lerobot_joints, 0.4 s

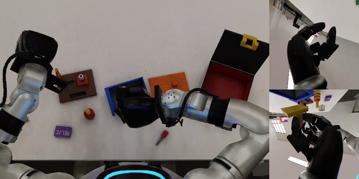R joints -61 -58 81 -25 -89 -13 -23, 263 6 105, 79 35 -51, -54 79 -30, 11, tips 6 76 128, 5 95 125, -40 44 61. L joints -33 65 -33 -11 51 13 -36, 357 243 139, 17 45 -88, -93 36 1, 19, tips -2 -73 130, -2 -96 132, -41 -42 56. Camera 0 -15 874, 34 0 -94, -2 -100 -1
{"right_j1.pos": -61.5, "right_j2.pos": -58.4, "right_j3.pos": 81.0, "right_j4.pos": -24.9, "right_j5.pos": -88.8, "right_j6.pos": -12.8, "right_j7.pos": -22.8, "right_grip.pos": 12, "right_thumb_x.pos": 6.2, "right_thumb_y.pos": 76.4, "right_thumb_z.pos": 128.3, "right_index_x.pos": 4.8, "right_index_y.pos": 95.4, "right_index_z.pos": 124.5, "right_middle_x.pos": -40.2, "right_middle_y.pos": 44.3, "right_middle_z.pos": 60.9, "left_j1.pos": -32.9, "left_j2.pos": 64.6, "left_j3.pos": -33.3, "left_j4.pos": -10.6, "left_j5.pos": 50.6, "left_j6.pos": 13.4, "left_j7.pos": -35.5, "left_grip.pos": 20, "left_thumb_x.pos": -2.0, "left_thumb_y.pos": -73.3, "left_thumb_z.pos": 129.7, "left_index_x.pos": -1.6, "left_index_y.pos": -96.1, "left_index_z.pos": 131.5, "left_middle_x.pos": -40.8, "left_middle_y.pos": -41.9, "left_middle_z.pos": 55.8}

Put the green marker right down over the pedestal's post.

{"right_j1.pos": -61.5, "right_j2.pos": -58.4, "right_j3.pos": 81.0, "right_j4.pos": -24.9, "right_j5.pos": -88.8, "right_j6.pos": -12.8, "right_j7.pos": -22.8, "right_grip.pos": 0, "right_thumb_x.pos": 6.1, "right_thumb_y.pos": 75.9, "right_thumb_z.pos": 128.4, "right_index_x.pos": 4.7, "right_index_y.pos": 96.1, "right_index_z.pos": 124.8, "right_middle_x.pos": -40.2, "right_middle_y.pos": 44.3, "right_middle_z.pos": 60.9, "left_j1.pos": -22.9, "left_j2.pos": 60.6, "left_j3.pos": -33.7, "left_j4.pos": -1.7, "left_j5.pos": 56.9, "left_j6.pos": 14.3, "left_j7.pos": -22.8, "left_grip.pos": 27, "left_thumb_x.pos": -1.9, "left_thumb_y.pos": -73.8, "left_thumb_z.pos": 129.5, "left_index_x.pos": -1.4, "left_index_y.pos": -95.3, "left_index_z.pos": 131.3, "left_middle_x.pos": -40.8, "left_middle_y.pos": -41.9, "left_middle_z.pos": 55.8}
